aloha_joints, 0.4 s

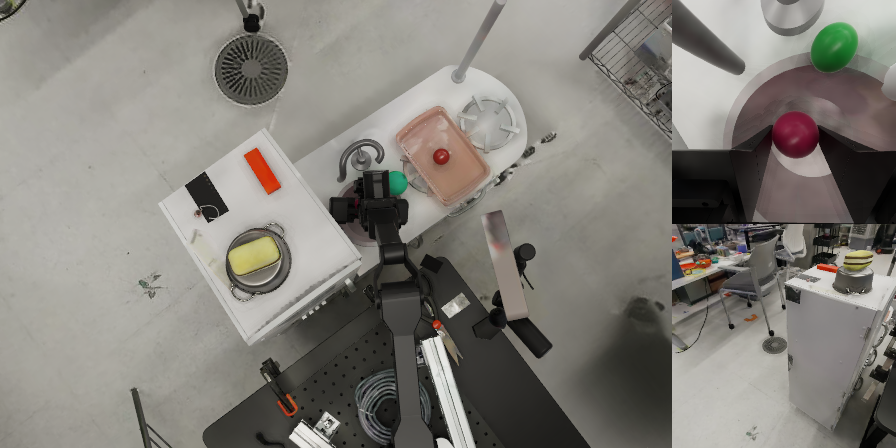R joints -29 176 112 -9 -8 7, 467 -229 -376, 34 -2 -94, -54 -82 -18, 47. Camera 280 -25 1146, 12 -8 -99, -56 -83 0
[-0.504, 3.068, 1.963, -0.153, -0.145, 0.130, 0.55]

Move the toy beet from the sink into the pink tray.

[-0.528, 2.779, 1.670, -0.147, -0.112, 0.143, 0.50]
